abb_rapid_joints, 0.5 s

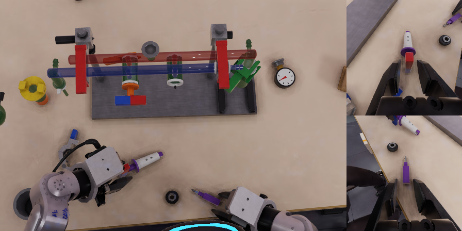R joints 13 -48 16 -44 18 33 27, 167 -68 10, 39 70 -60, 87 -49 -1, 30. L joints -14 47 -5 -26 -9 44 -59, 239 114 28, 28 -65 -70, -92 -40 1, 30. Camera 82 29 927, 28 -2 -96, -6 -100 0
T_ROB_R: MoveAbsJ [13.1,-48.0,15.5,-43.8,18.1,32.7,27.2], vmax, fine, tool0;
T_ROB_R: g_MoveTo 29.9;
T_ROB_L: MoveAbsJ [-13.7,46.9,-5.0,-26.4,-8.6,43.9,-59.1], vmax, fine, tool0;
T_ROB_L: g_MoveTo 30.0;

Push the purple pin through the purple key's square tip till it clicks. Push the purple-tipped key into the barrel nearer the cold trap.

T_ROB_R: MoveAbsJ [13.1,-48.0,15.7,-44.4,18.0,33.6,26.4], vmax, fine, tool0;
T_ROB_R: g_MoveTo 0.0;
T_ROB_L: MoveAbsJ [-13.6,46.9,-5.1,-26.4,-8.4,43.2,-59.1], vmax, fine, tool0;
T_ROB_L: g_MoveTo 0.0;
